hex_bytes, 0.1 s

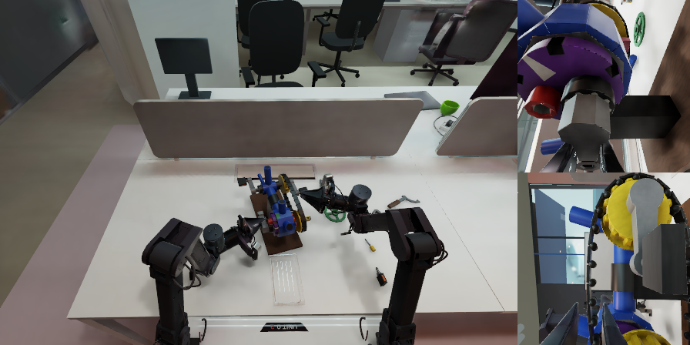R 163 715 542, -97 -3 25, -3 100 1, 19. L 15 765 466, 84 4 54, -2 100 -5, 17. Camera 890, 0 74 67, 100 0 0

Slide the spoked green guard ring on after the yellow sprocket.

7EE7D27A07F580E7B679C800800800800800800FFF
